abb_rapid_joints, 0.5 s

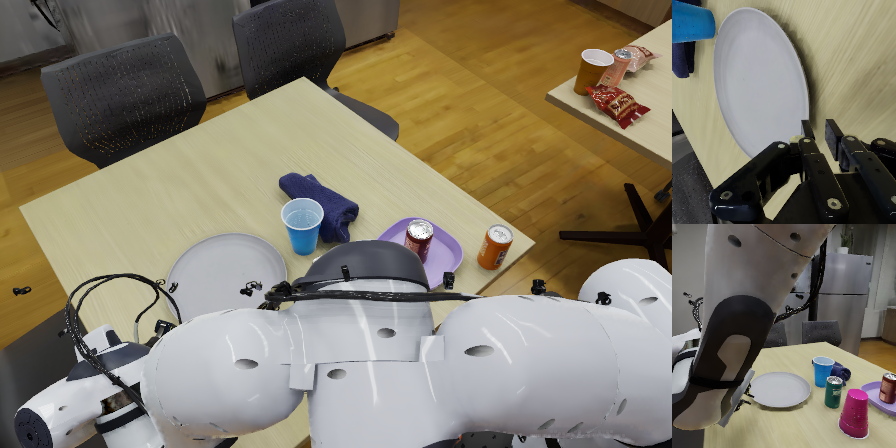R joints 60 62 -21 -82 -32 122 36, 582 334 62, 37 -63 -68, -35 59 -73, 19. Camera 79 390 907, 48 -42 -77, -66 -75 0
MoveAbsJ [59.8,62.0,-21.3,-81.6,-31.5,121.9,36.5], vmax, fine, tool0;
g_MoveTo 18.5;

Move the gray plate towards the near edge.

MoveAbsJ [57.6,64.0,-21.6,-81.2,-32.2,124.4,36.3], vmax, fine, tool0;
g_MoveTo 18.9;
